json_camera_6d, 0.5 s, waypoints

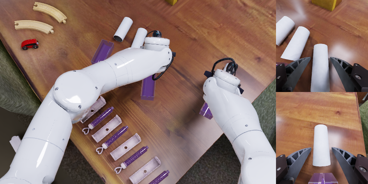R 334 -47 1142, 31 -14 94, 85 48 -21, 56. L 70 -161 1190, 6 -16 98, 100 9 -4, 56. Camera 1055, 0 -40 -92
{"right": {"position": [0.334, -0.047, 1.142], "rotation": [0.426, -0.865, -0.267, 0.851, 0.483, -0.206], "gripper": 0.056}, "left": {"position": [0.070, -0.161, 1.190], "rotation": [0.078, -0.983, -0.168, 0.995, 0.086, -0.043], "gripper": 0.056}}

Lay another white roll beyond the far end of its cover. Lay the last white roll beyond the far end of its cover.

{"right": {"position": [0.333, -0.059, 1.112], "rotation": [0.420, -0.866, -0.272, 0.852, 0.479, -0.210], "gripper": 0.058}, "left": {"position": [0.070, -0.172, 1.159], "rotation": [0.084, -0.982, -0.172, 0.995, 0.092, -0.036], "gripper": 0.058}}
